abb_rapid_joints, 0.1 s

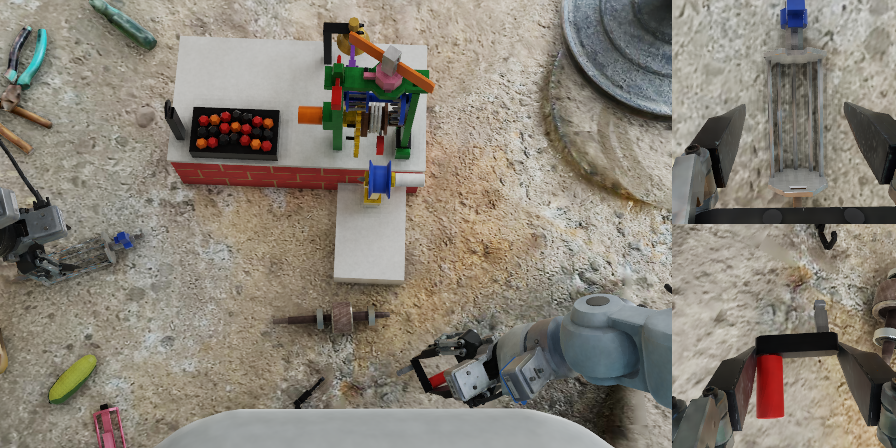R joints -28 30 -69 97 -10 10 -20, 178 -120 80, -7 61 -79, 86 43 26, 53. L joints -15 -33 119 -69 -55 -13 24, 371 414 74, 12 -33 -94, -94 -34 0, 65. Camera 104 12 1201, 26 0 -97, -1 -100 0
T_ROB_R: MoveAbsJ [-28.1,29.8,-69.1,97.5,-9.7,10.1,-19.8], vmax, fine, tool0;
T_ROB_R: g_MoveTo 52.7;
T_ROB_L: MoveAbsJ [-14.8,-33.2,118.9,-68.6,-54.6,-12.9,23.8], vmax, fine, tool0;
T_ROB_L: g_MoveTo 65.2;

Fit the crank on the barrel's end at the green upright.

T_ROB_R: MoveAbsJ [-28.9,28.1,-68.6,98.8,-12.9,9.9,-14.2], vmax, fine, tool0;
T_ROB_R: g_MoveTo 11.8;
T_ROB_L: g_MoveTo 66.2;
